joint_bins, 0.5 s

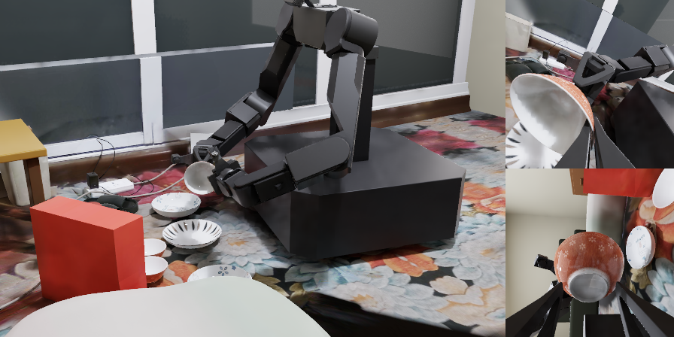R joints -19 16 46 -65 -112 22 40, 523 28 259, 26 96 -4, 6 -6 -100, 61. L joints 21 -27 -34 60 47 -70 -9, 489 88 276, 10 -99 -10, -91 -13 40, 3. Torso joints 328. Base. Camera 884 1716 895, -28 -90 -34, -95 30 0

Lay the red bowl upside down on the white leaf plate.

127 128 130 128 129 128 128 157 128 128 128 128 128 128 128 0 128 128 128 128
